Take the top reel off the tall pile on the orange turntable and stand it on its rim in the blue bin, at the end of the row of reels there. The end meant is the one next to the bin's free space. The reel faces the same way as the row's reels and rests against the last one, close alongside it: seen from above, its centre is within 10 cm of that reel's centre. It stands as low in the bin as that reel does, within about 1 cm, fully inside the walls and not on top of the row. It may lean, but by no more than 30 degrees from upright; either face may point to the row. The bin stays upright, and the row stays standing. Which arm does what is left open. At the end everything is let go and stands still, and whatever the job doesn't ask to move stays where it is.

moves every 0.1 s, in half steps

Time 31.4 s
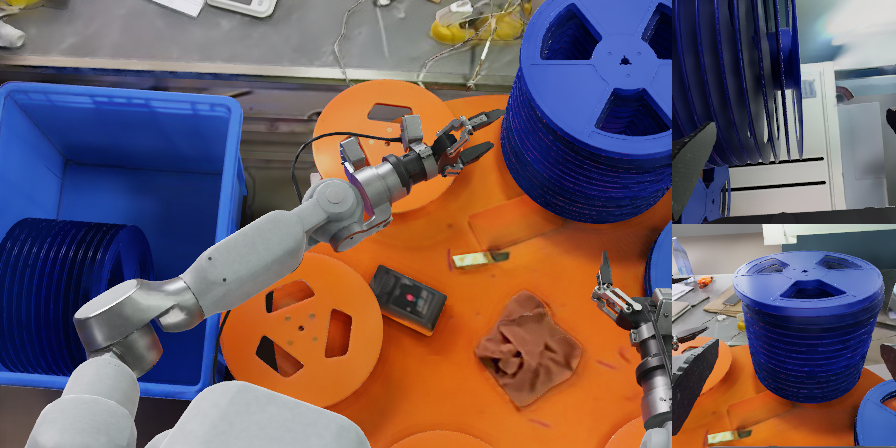C567 R609794369506527596600503493101e582804215 L570814433588501548501400500097e430805341

L531500525500500500460
L540496528500500500460
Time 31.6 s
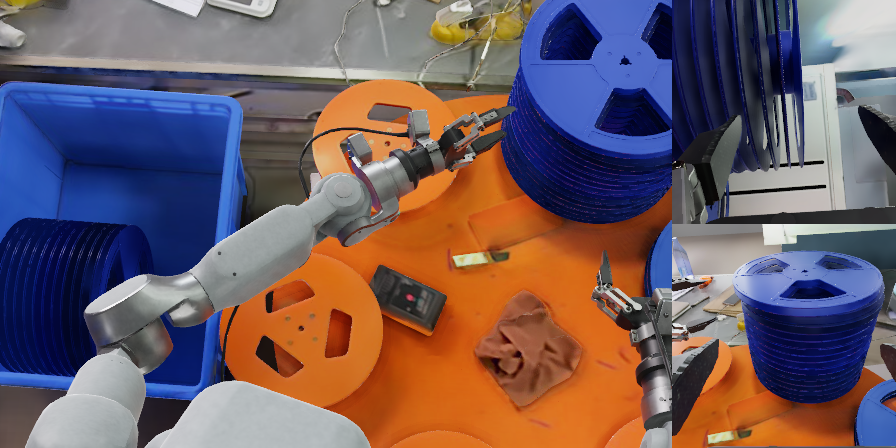C567 R609794369506527596600503493101e582804215 L573814436588501548500400501067e434804343

L539500530500500500460
L537502531500500500471
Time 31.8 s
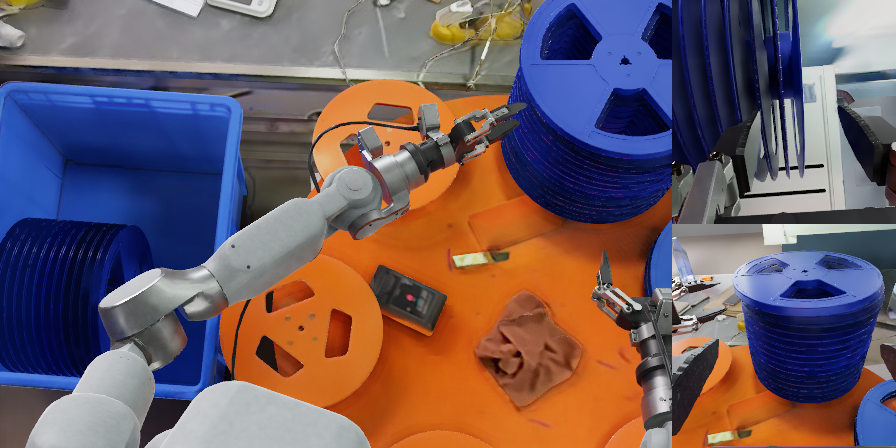C567 R609794369506527596600503493101e582804215 L577814438588500548500400501044e439803345

L537504531501500502483e545470528
L527502522501500502495e529472526
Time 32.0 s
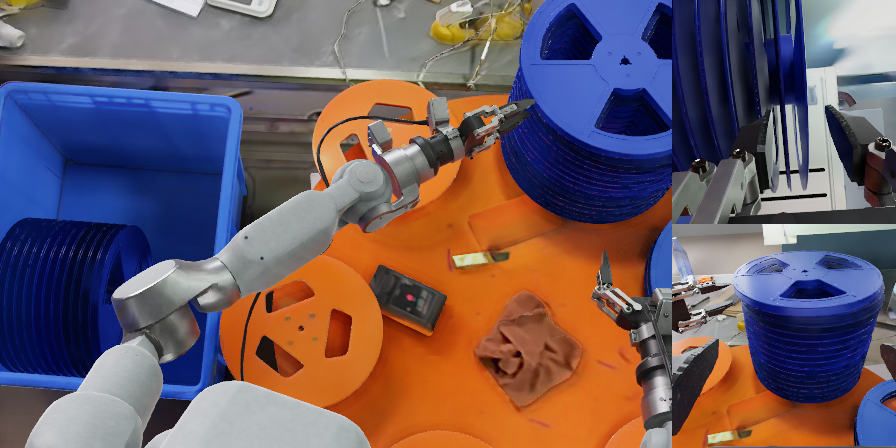C567 R609794369506527596600503493101e582804215 L581814441588500548500400501034e443800347

L518502515
L514502510
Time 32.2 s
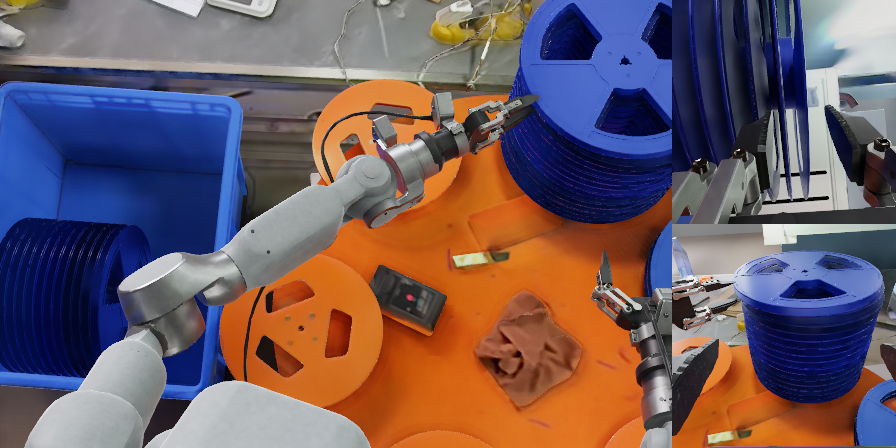C567 R609794369506527596600503493101e582804215 L582814442588501548501400500033e445799348

L515502507
L512498504
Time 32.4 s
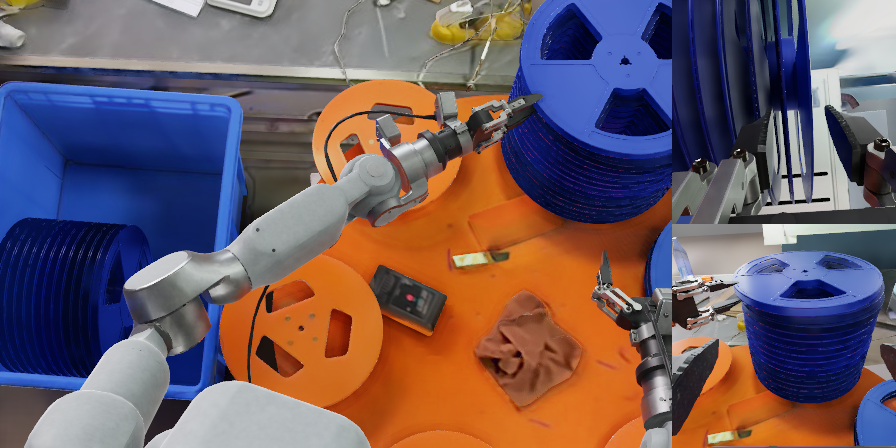C567 R609794369506527596600503493101e582804215 L584814443588501548501400501033e447798349

L508498504
L506500500500500500467e500488511
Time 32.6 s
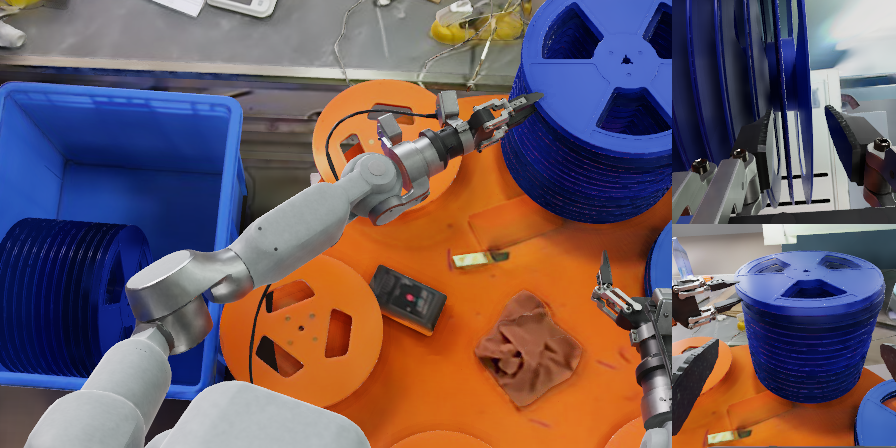C567 R609794369506527596600503493101e582804215 L584814443588501548501400501033e448798349

L504500499500500500467e497488510
L503500497501500502478
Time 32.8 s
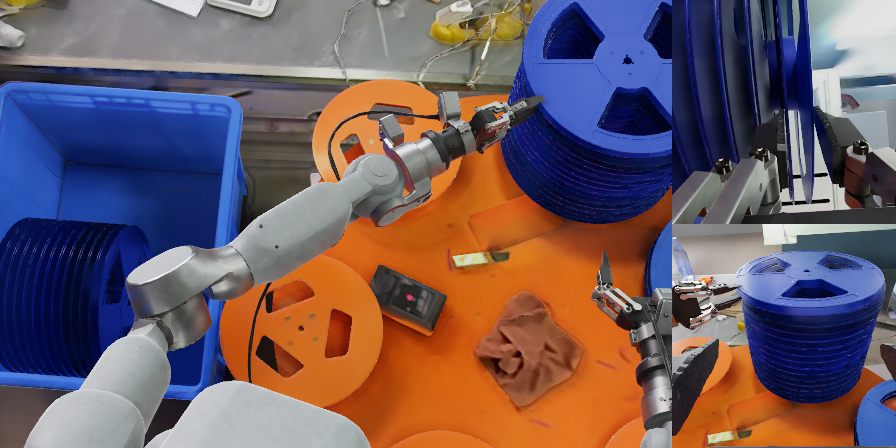C567 R609794369506527596600503493101e582804215 L585814443588501548500400501018e447796350

L500498500500500500483
L500498500500500500483
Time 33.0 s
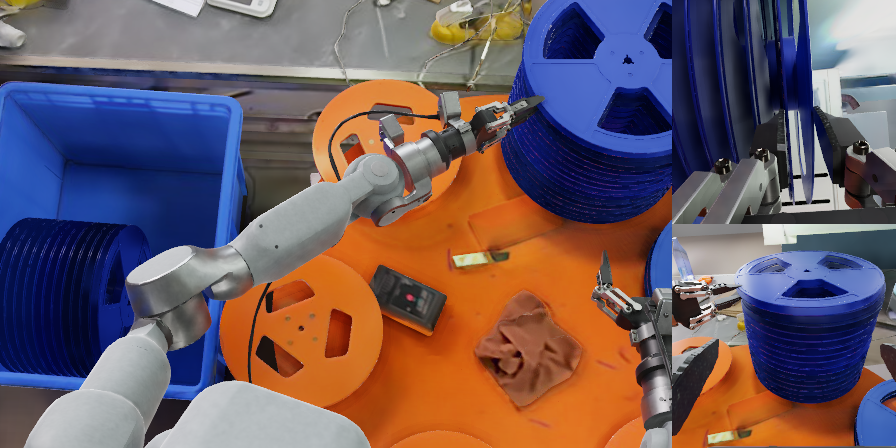C567 R609794369506527596600503493101e582804215 L585814443588501548501400501018e447796350

L500498500500500500483
L497492499
L497484499
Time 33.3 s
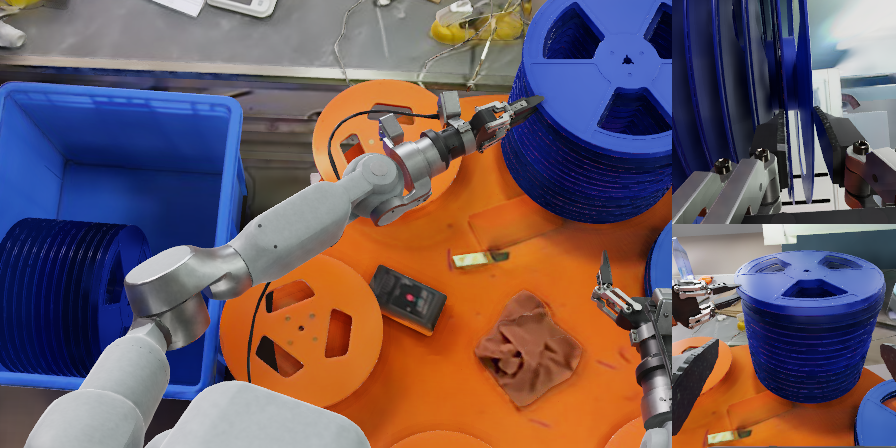C567 R609794369506527596600503493101e582804215 L584814443588501548501400501018e447796350

L495464498
L492446495
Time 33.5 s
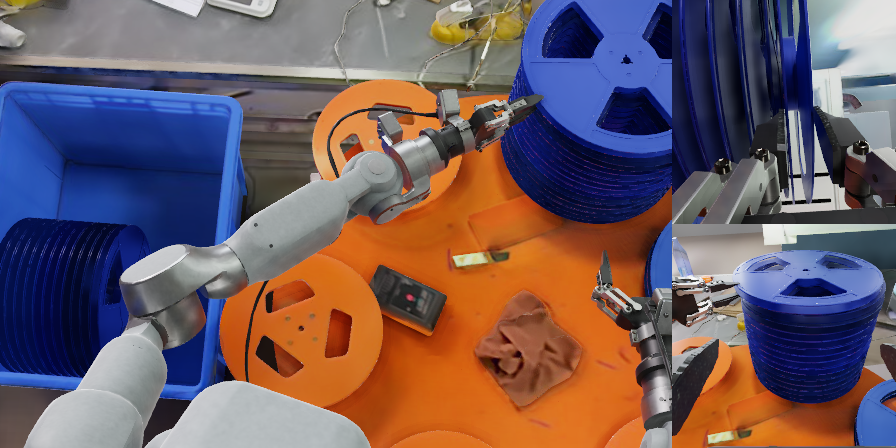C567 R609794369506527596600503493101e582804215 L583812443588503548502400501018e444796351

L481422490e453484517
L474410482e442482517
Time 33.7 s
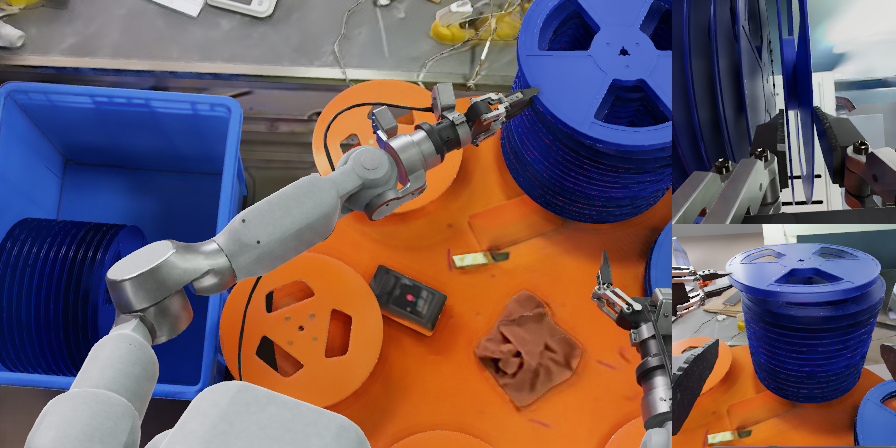C567 R609794369506527596600503493101e582804215 L580805443587503549502400502018e440795352

L485436482
L501466487
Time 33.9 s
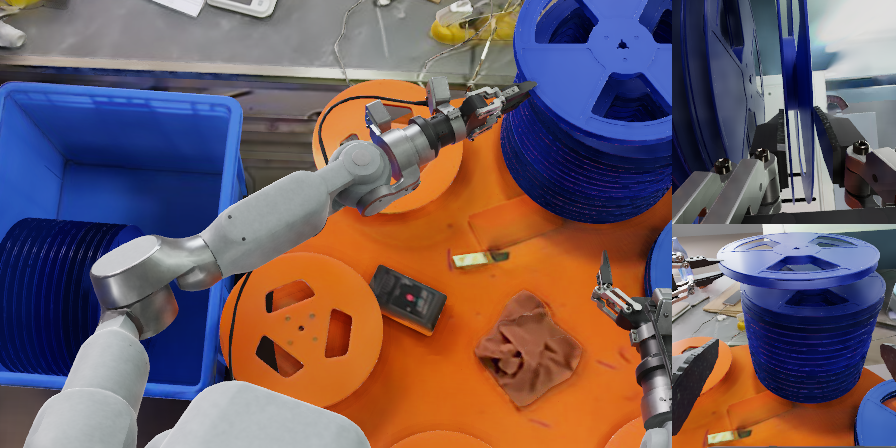C567 R609794369506527596600503493101e582804215 L579801441587502549502400501018e436794353

L506488493
L504492499
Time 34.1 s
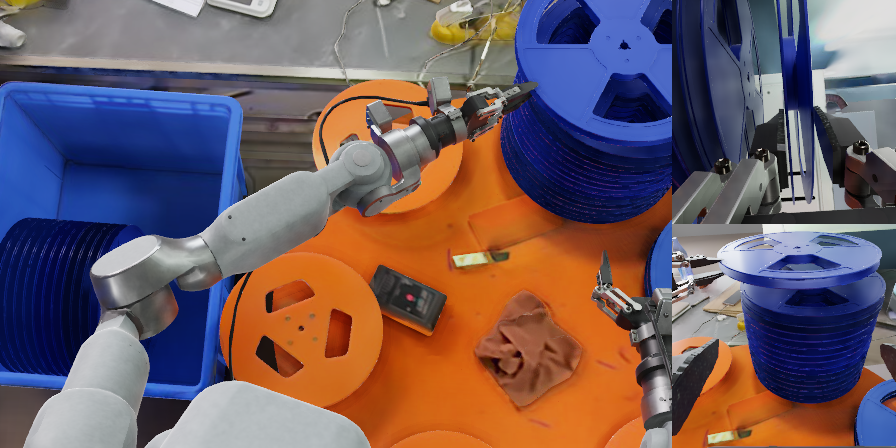C567 R609794369506527596600503493101e582804215 L579800441588502548502400501018e436794353

L504492499
L504492499
L504494499
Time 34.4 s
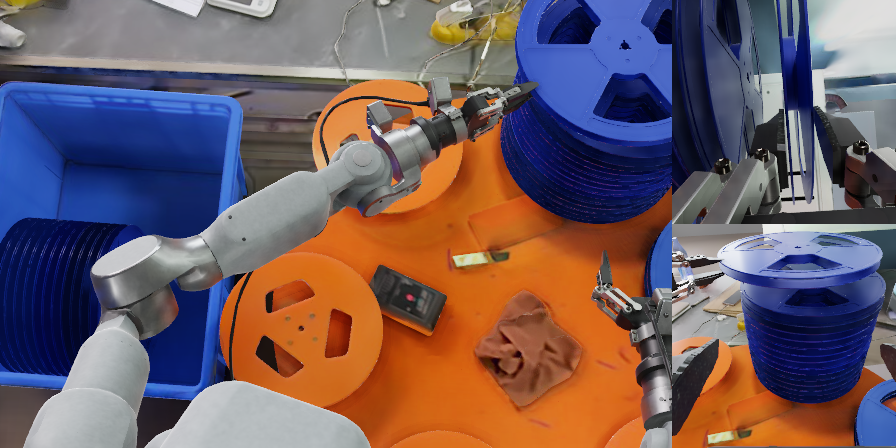C567 R609794369506527596600503493101e582804215 L579800441588502548501400501018e436794353

L502494499
L502496499
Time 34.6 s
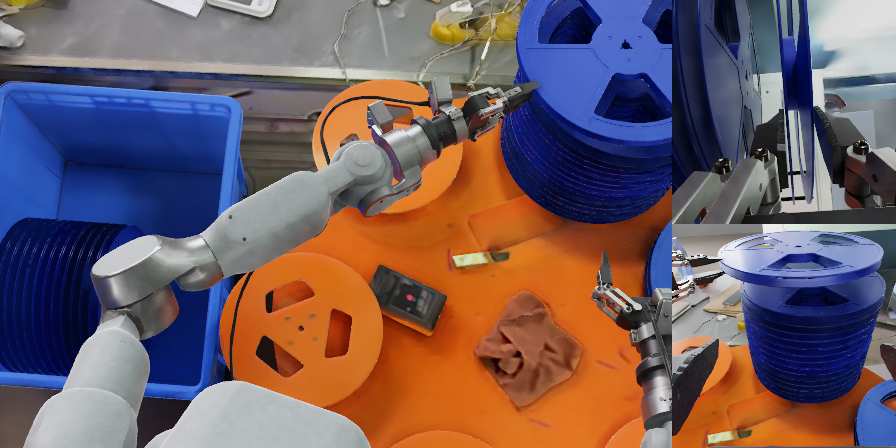C567 R609794369506527596600503493101e582804215 L579800441588502548501400501018e436794353

hold
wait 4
L471496496501500502490
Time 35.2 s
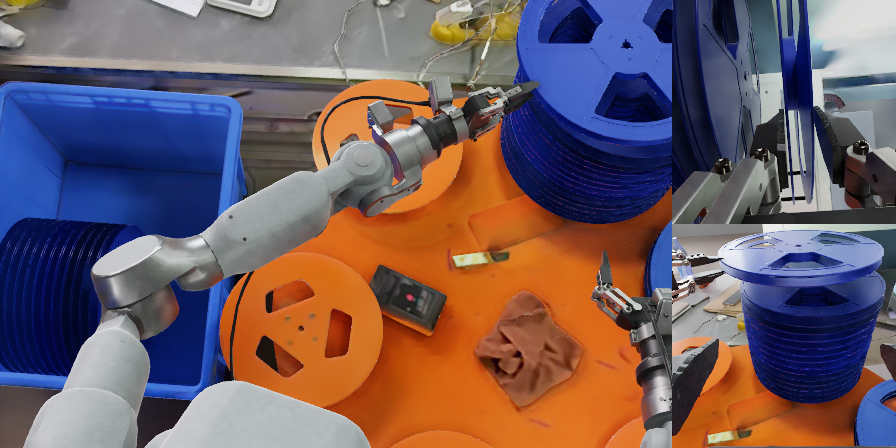C567 R609794369506527596600503493101e582804215 L579799440588501548501400501018e435794353

L441492492501500504490
L423494493500500506490
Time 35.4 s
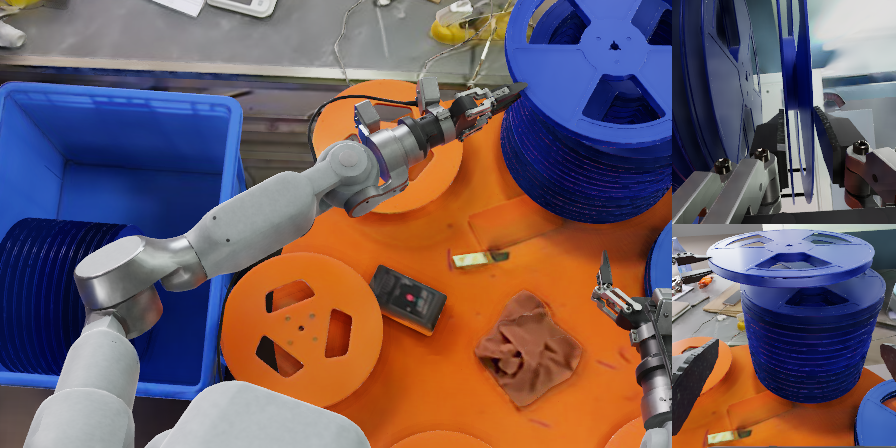C567 R609794369506527596600503493101e582804215 L572799440588503548503400501018e429794352

L449496494
L452492490
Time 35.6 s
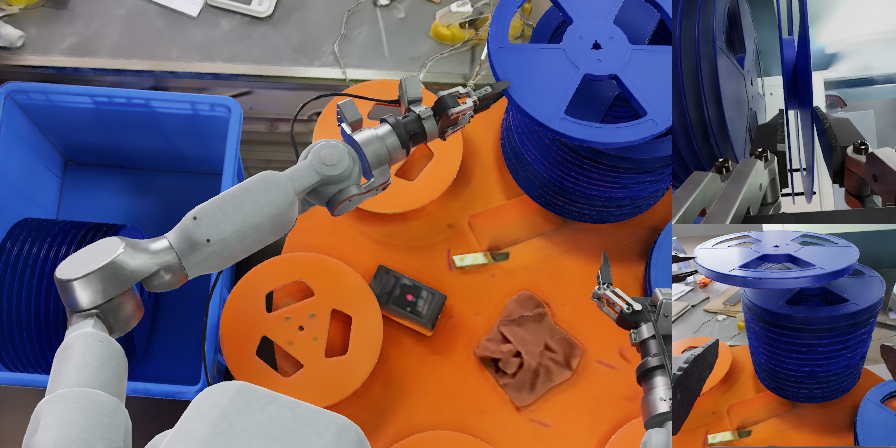C567 R609794369506527596600503493101e582804215 L567798439588503548504400500018e423794352

L439492486499502503490
L421496493500500506490
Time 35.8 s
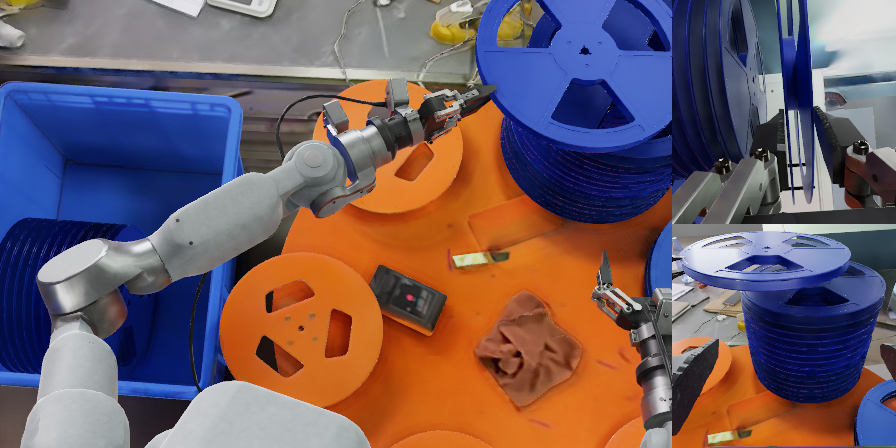C567 R609794369506527596600503493101e582804215 L561798438588505548505400501018e418793351

L447494496
L453492488
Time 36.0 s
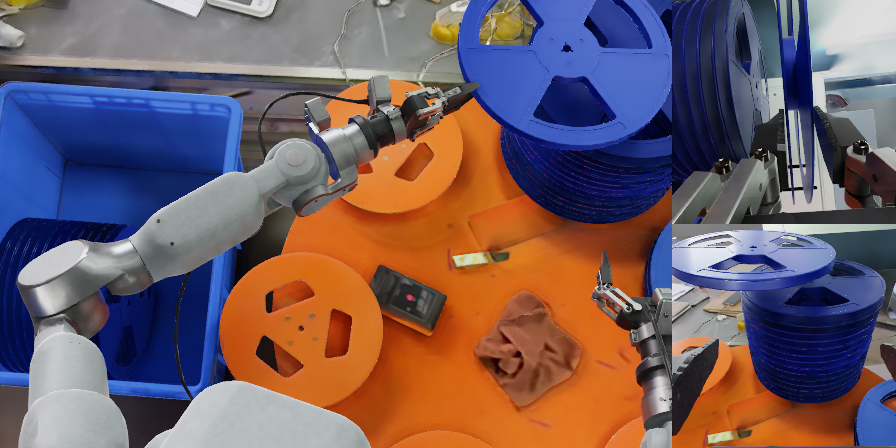C567 R609794369506527596600503493101e582804215 L556797438587506548506400500018e413792350

L441494486499502503490
L423494493500500506490
